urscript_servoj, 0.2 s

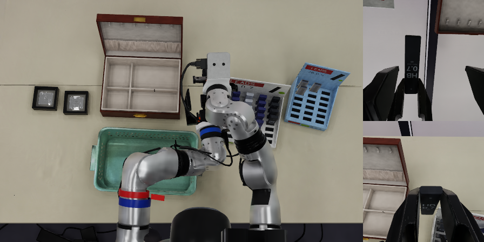R joints -100 -19 21 42 85 61 -58, 454 -27 280, 85 7 -53, 7 -100 -3, 19. L joints -116 20 -114 2 58 38 -81, 405 -9 235, 98 15 -15, -16 99 -4, 69. Camera 1 35 1367, 28 1 -96, 3 -100 0
servoj([-1.7496, -0.3329, 0.3721, 0.7393, 1.4914, 1.0627, -1.0159]) # right
rq_move(193) # right
servoj([-2.0298, 0.3485, -1.9960, 0.0346, 1.0107, 0.6645, -1.4116]) # left
rq_move(34) # left

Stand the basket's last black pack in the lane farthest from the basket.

servoj([-1.6693, -0.3793, 0.4678, 0.5268, 1.3444, 0.9546, -1.0192]) # right
rq_move(235) # right
servoj([-1.9568, 0.4392, -1.8893, -0.0910, 0.9117, 0.8138, -1.5523]) # left
rq_move(31) # left
